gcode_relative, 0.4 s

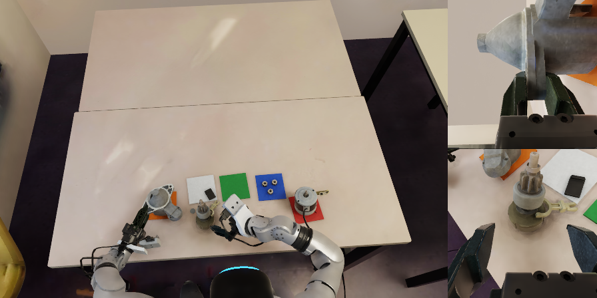R 288 39 86, 40 69 -61, 74 -63 -24, 73. L 335 269 67, 92 -40 -1, -1 0 -100, 16. Camera -18 41 1085, 48 -2 -88, -5 -100 0

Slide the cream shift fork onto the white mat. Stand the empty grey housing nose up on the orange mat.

T1 G91 G1 X9.6 Y7.2 Z0.6 A0.4 B2.1 C0.4 S74.4
T2 G91 G1 X0.0 Y0.0 Z0.0 A0.0 B0.0 C0.0 S0.0
